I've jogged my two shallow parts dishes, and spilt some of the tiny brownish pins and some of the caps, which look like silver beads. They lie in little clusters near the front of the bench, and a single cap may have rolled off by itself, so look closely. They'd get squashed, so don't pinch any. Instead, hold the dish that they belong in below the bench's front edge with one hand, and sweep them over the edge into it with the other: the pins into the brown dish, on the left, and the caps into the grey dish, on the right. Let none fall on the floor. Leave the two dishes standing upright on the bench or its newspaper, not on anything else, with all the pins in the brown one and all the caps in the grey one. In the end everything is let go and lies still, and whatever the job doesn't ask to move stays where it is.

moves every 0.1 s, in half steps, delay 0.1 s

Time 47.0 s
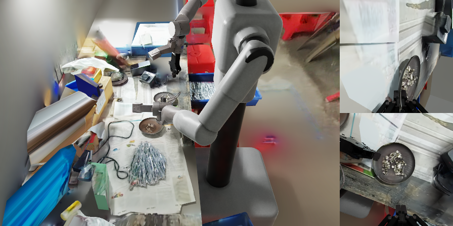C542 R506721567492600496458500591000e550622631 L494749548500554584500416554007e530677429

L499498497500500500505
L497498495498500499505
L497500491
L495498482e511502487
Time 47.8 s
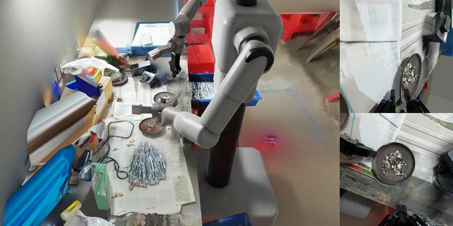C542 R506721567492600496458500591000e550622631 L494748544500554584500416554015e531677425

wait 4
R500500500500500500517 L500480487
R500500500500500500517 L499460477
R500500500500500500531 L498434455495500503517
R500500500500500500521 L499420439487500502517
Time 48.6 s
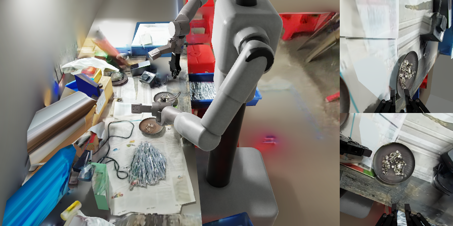C542 R506721567492600496458500591018e550622631 L494743540500556583499417556018e532675420

R500500500500500500530 L495412431482500503536
R500500500500500500520 L496414429480500502527
R500500500500500500529 L495434444484500503528e505478460
R500500500500500500520 L494450460488500504515e506488477
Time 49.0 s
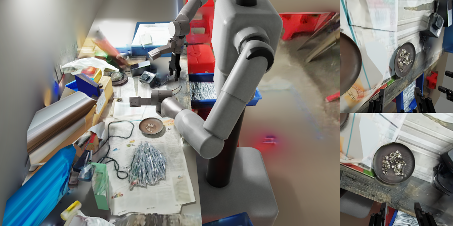C542 R506721567492600496458500591054e550622631 L494728526500567575499425567057e532669408

R500500500500500500512 L499474483496500501509
L499490497
hold
hold
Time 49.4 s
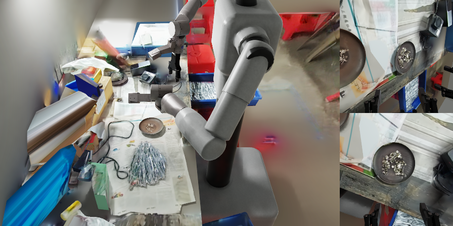C542 R506721567492600496458500591069e550622631 L494724522499569572499428569069e533668406

hold
hold
hold
hold
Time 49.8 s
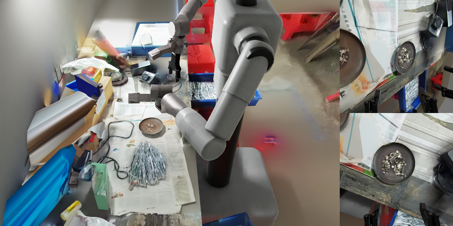C542 R506721567492600496458500591069e550622631 L494724522499569572499428569069e533668406

hold
hold
hold
hold
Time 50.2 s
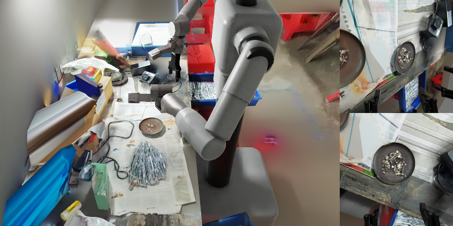C542 R506721567492600496458500591069e550622631 L494724522499569572499428569069e533668406

hold
hold
hold
hold
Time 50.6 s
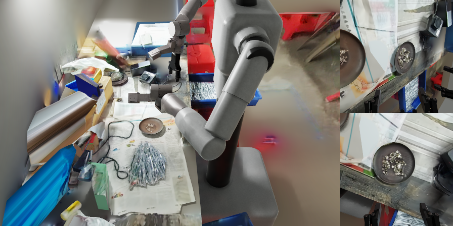C542 R506721567492600496458500591069e550622631 L494724522499569572499428569069e533668406

done
